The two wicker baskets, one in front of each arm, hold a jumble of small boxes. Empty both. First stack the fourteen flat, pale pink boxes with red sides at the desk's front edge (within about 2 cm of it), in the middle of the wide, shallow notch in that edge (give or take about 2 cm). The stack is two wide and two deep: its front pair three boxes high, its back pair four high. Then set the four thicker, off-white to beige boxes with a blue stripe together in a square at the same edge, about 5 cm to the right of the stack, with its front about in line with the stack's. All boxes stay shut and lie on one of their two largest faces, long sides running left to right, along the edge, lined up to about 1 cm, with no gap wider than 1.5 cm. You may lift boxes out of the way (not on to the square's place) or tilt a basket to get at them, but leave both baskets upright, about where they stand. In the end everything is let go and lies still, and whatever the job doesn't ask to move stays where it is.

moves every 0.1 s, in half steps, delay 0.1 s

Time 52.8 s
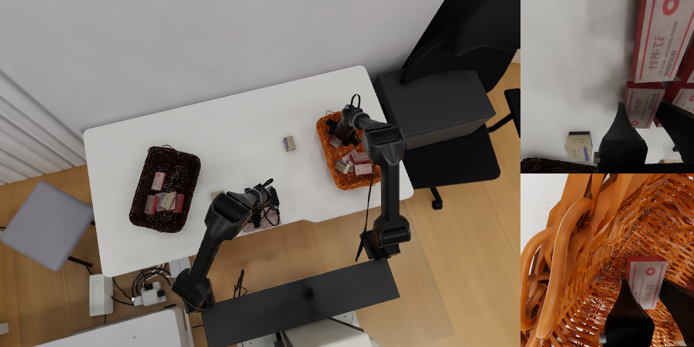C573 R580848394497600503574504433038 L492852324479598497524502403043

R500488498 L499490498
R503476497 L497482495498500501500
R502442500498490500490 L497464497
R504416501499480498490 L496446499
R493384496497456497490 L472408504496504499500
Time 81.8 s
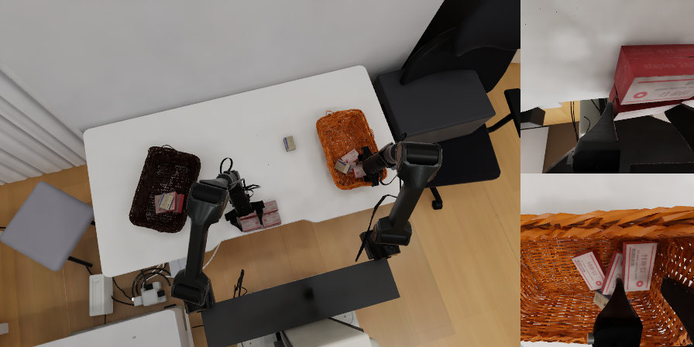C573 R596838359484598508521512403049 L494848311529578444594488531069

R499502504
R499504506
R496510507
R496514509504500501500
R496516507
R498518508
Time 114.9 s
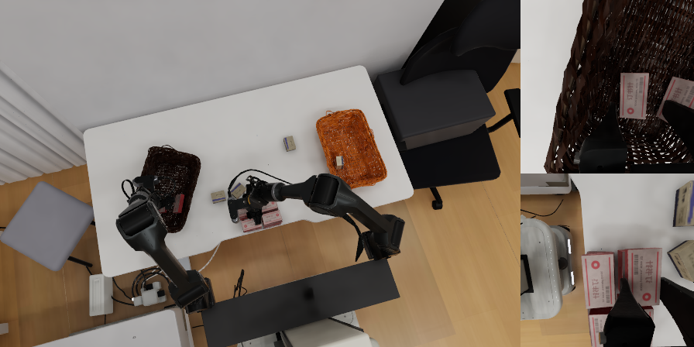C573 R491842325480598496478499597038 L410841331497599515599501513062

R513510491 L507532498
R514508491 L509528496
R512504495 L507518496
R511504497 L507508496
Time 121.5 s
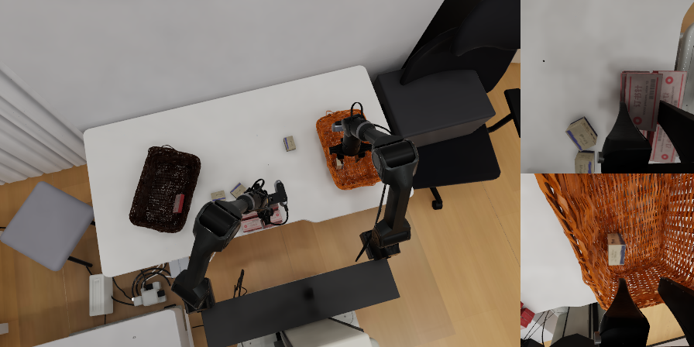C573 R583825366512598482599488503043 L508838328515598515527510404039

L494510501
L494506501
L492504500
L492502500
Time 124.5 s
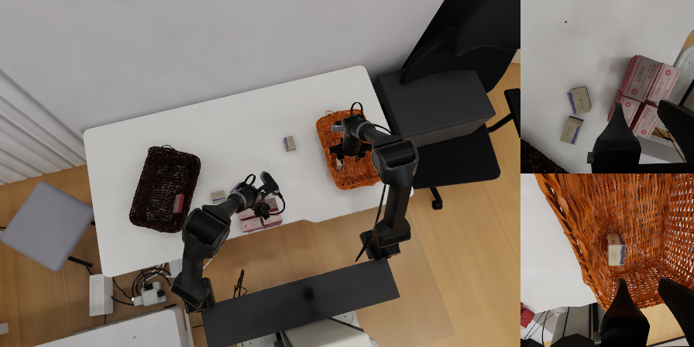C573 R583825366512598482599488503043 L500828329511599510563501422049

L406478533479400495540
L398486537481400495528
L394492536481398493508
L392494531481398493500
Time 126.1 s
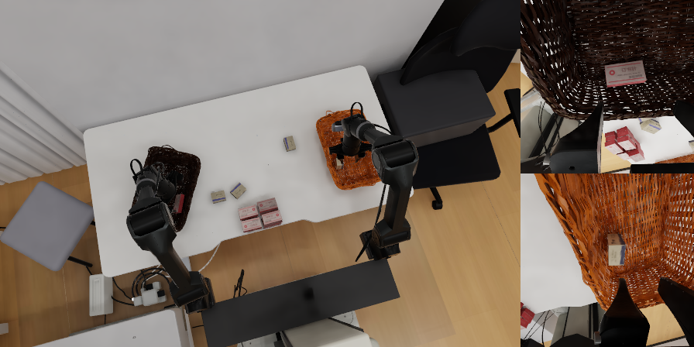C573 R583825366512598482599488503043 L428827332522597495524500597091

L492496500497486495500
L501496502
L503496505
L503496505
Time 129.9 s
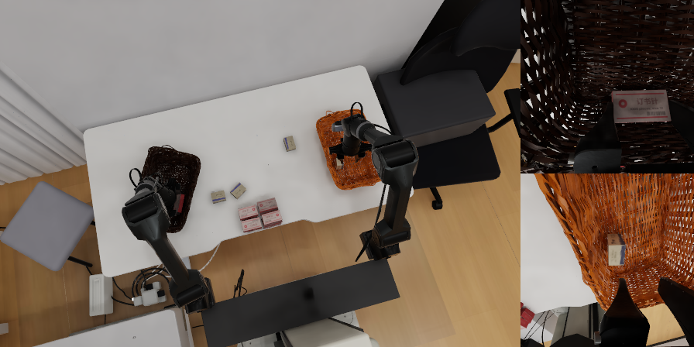C573 R583825366512598482599488503043 L426844331524597498514498599068

L504418509497508503490
L513386524495518513490
L521362540494528523490
L533378574499538539490
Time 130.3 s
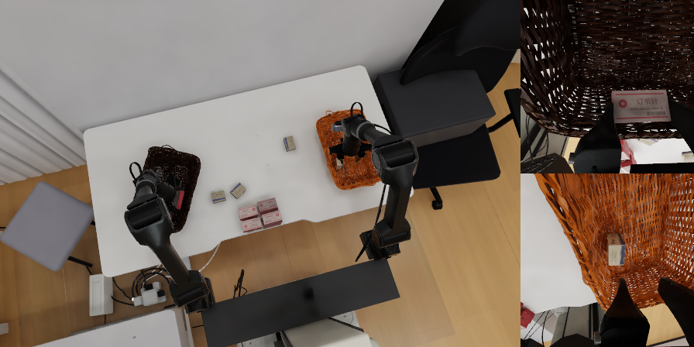C573 R583825366512598482599488503043 L428832333521598495520501598068

L543404601504544550490
L559444621514544551490
L569470632521544548490
L583486625525540543490
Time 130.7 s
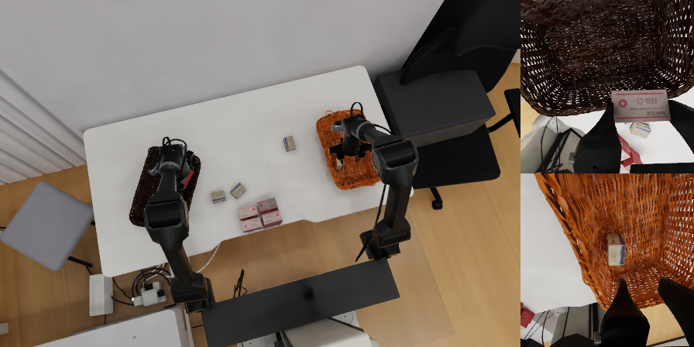C573 R583825366512598482599488503043 L438818351496600497544504590068

L592488623528536538490
L602492615531532532490
L608496613534530529490
L601534594532526522490
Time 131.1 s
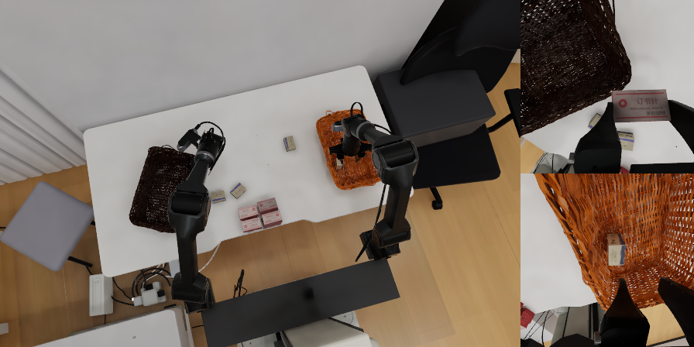C573 R583825366512598482599488503043 L455819369477596513562505578068

L590568579529522517490
L554592550520514509490
L526600529512506503490
L504574517508502500490
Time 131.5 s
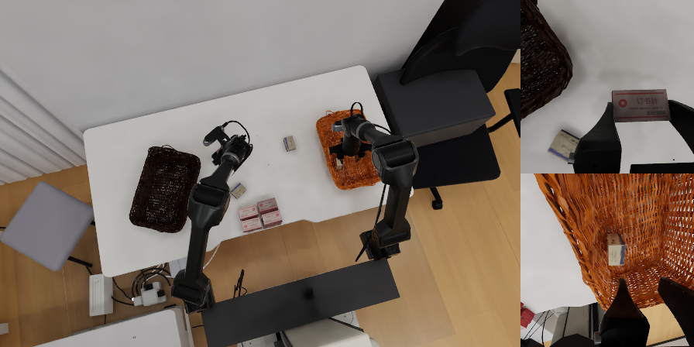C573 R583825366512598482599488503043 L469833378471592527572502569068

L497548512
L493518513
L491500512
L491494510
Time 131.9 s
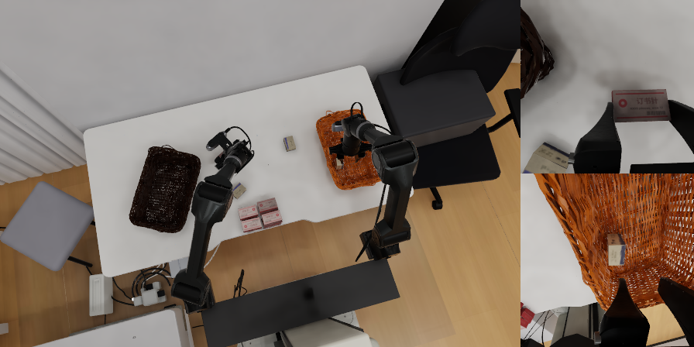C573 R583825366512598482599488503043 L470843379472592528572501569068

L490492508
L490492508
L490492508
L494492507
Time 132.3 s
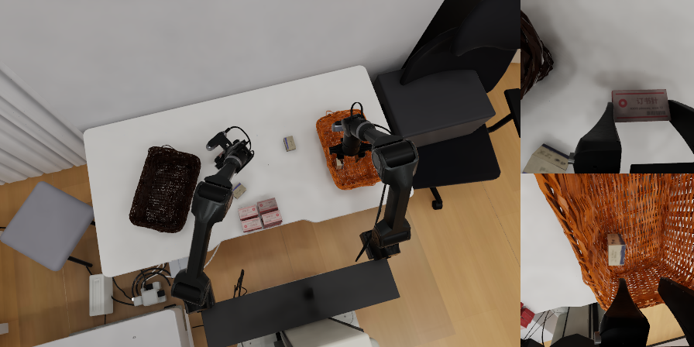C573 R583825366512598482599488503043 L469843379472592529572500569068

L497494505
L499494504
L499494504
L501496502
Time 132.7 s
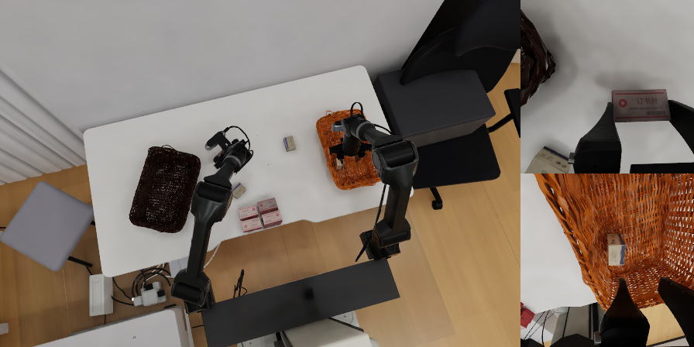C573 R583825366512598482599488503043 L468842379471591529572500569068

L501496502
L501496502
L501496502
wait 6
R485510513500500500493 L498510501
R471520526500500500493 L495520503500498498490
R463534534 L498530501
R460542536 L498540500
R472542522 L497542497
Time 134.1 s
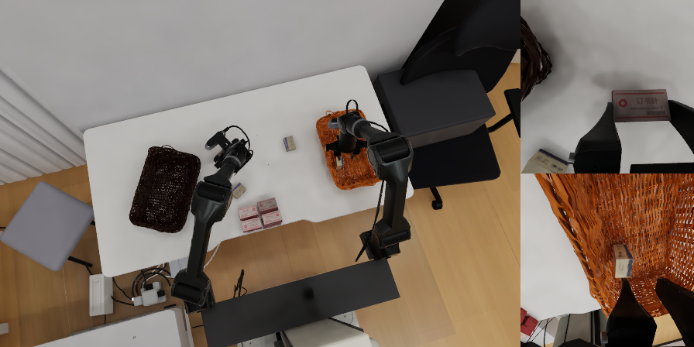C573 R580829371512598483599488503036 L469843380472591530572499570068

R484538508 L495538497
R489524502 L497530497
R489512503 L496526499
R488502505 L496520499
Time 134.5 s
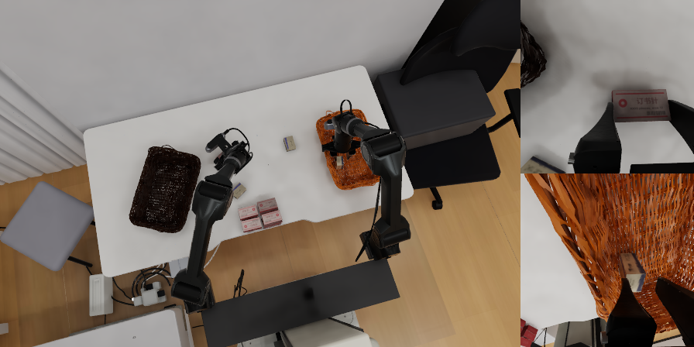C573 R579835372513597480599487503036 L468848380472591530571499570068

R488500505 L497516497
R488500505 L497512497
R489500503 L497512497
R491500504 L497512497
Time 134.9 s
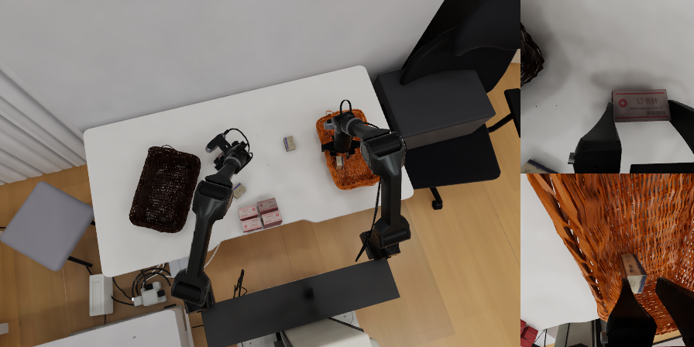C573 R578835372513597481599487503036 L468849380472591530571499570067

R493500502 L497512497
L497510497
L499506498
hold
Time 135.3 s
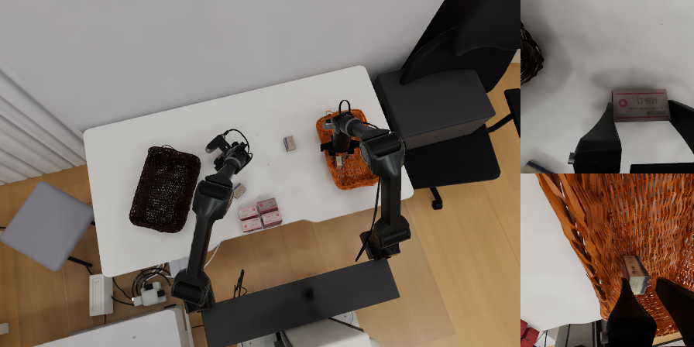C573 R578835373513598482599488503036 L468850380472591529571500570067

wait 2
R502502500500498500500
R502506499
R504512499
R507518496
R508522494
R509524490
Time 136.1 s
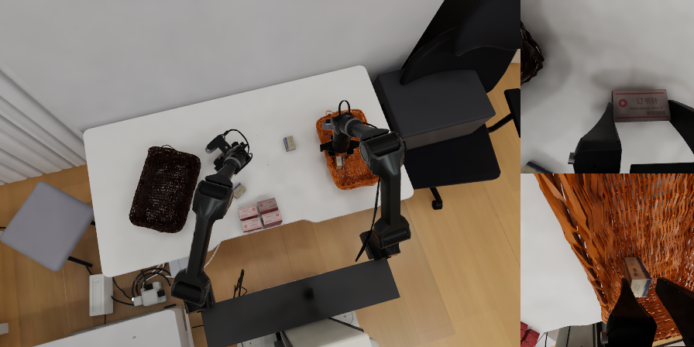C573 R577836373512598483599488503036 L468850380472591529571500570067

R509520488
R510516486
R510512486
R510508486
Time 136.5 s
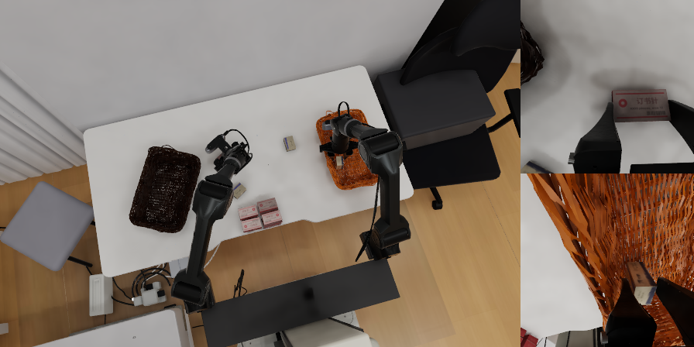C573 R577839373512598484599489503036 L468850380472591529571500570067

R509506488
R509506488
R511506488
R509504490
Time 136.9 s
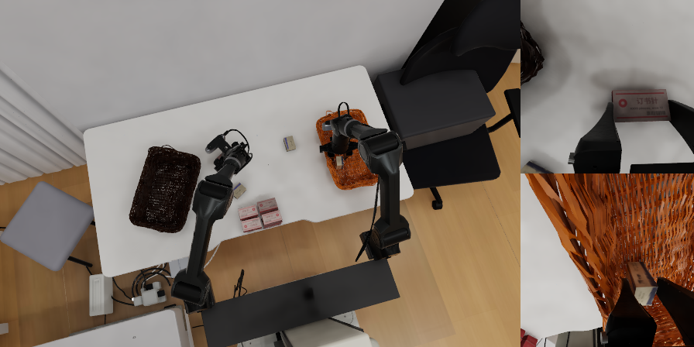C573 R577839373512598483599489503036 L468850380472591529571500570067

R508502494
R507500498
R504500499
hold
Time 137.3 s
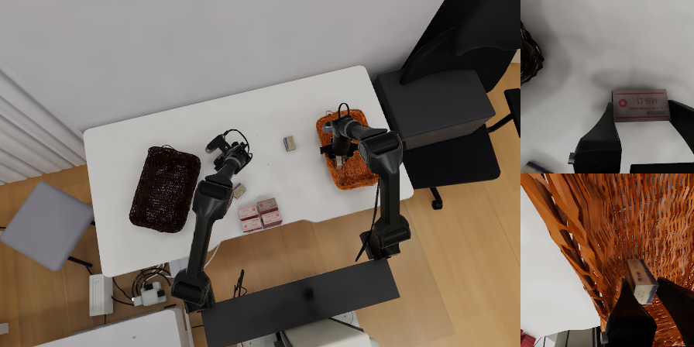C573 R578839372512598482599488503036 L468850380472591529571500570067

hold
hold
R501500502500500500464 L500500500500500500514
R500500502500500500464 L500500500500500500512
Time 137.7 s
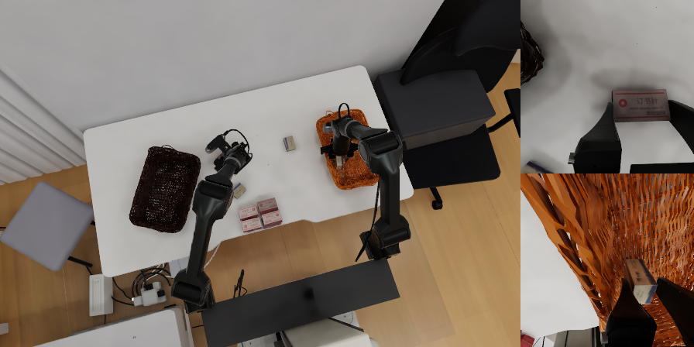C573 R578839372512598482599488503031 L468850380472591529571500570068

R500500502500500500475 L500500500500500500509
R500500502500500500475
R500500502500500500475
hold
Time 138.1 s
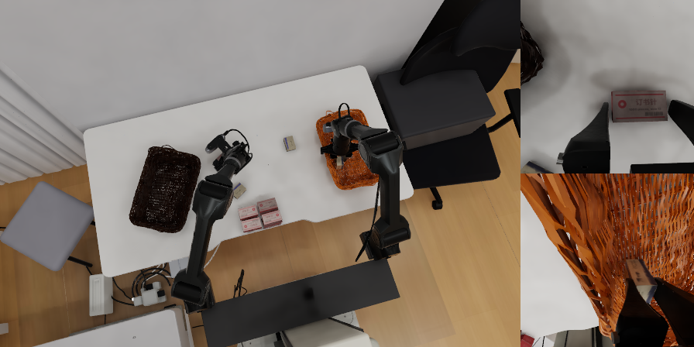C573 R578839372512598482599488503025 L468850380472591529571499570078

R498486500 L499492496
R497472497498500501490 L500484492498500501500
R490432500499498506490 L496468491495504503500
R483396502502498511490 L495454488491510504500
R466358498504494519490 L485462484477532511500
R452338494506490528490 L475476477463550516500
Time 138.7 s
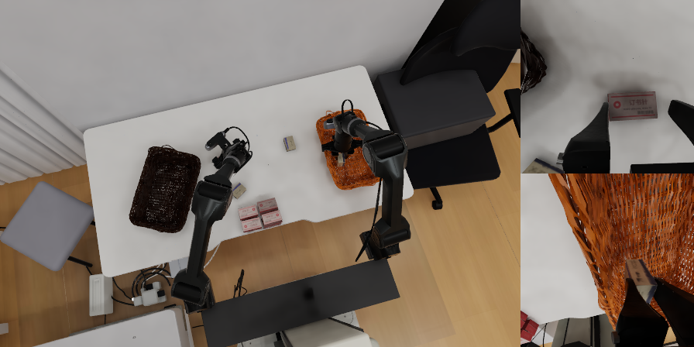C573 R577829372510598483599491506025 L468845381472591530575501566078

R410354482497472547490 L469490474455566516500
R376380470487456561490 L468494478454572513500
R345444469479446569490 L476492482455576508483
R330492471472442571490 L482492481456578504483
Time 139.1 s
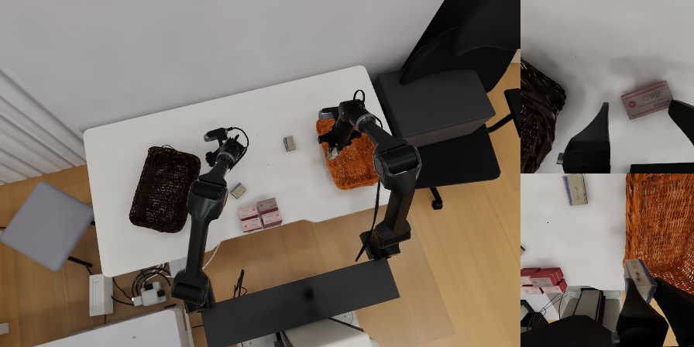C573 R564809371489597481597515521025 L464843378474595518592519533074

R337548477473448561490 L490494481459582498492
R349584478473454553490 L495496480461584492500
R374598476477464542490 L499498479464586487500
R392600472479472536490 L505496481467588484500
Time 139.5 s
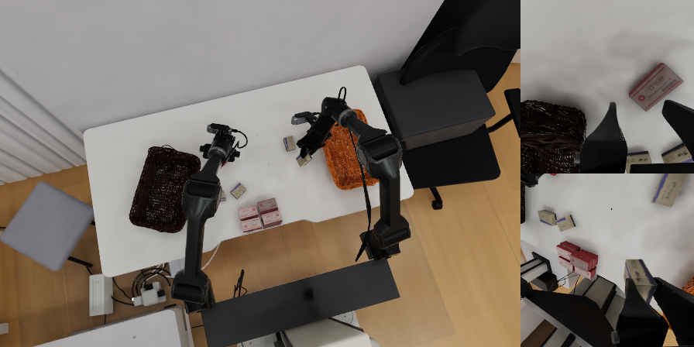C573 R540819368467586461578548540025 L462842377481598509597520484062

R420574474486480525490 L508494485474586481500
R439550479489486520490 L509492488480582479500
R460518488495492513490 L509492490486564482500
R473498493498496510490 L508494492489548485500
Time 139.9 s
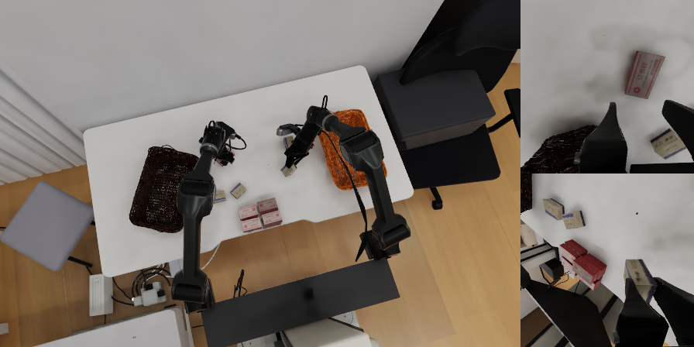C573 R530834364462578450567560543025 L463840376493600502580507440062

R481488495499498506490 L506496491492526490500
R483486496 L506500491494512492500
R484486496 L506502491495504495500
R485486494 L506502493
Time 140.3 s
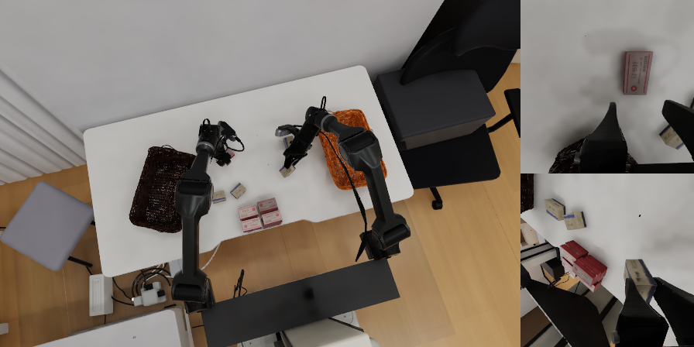C573 R529834364461577450566561544025 L463839376498600500570502428062

R487488495 L506502493
R491490496 L506502493
R494494499 L504502493
R498496501 L503502495
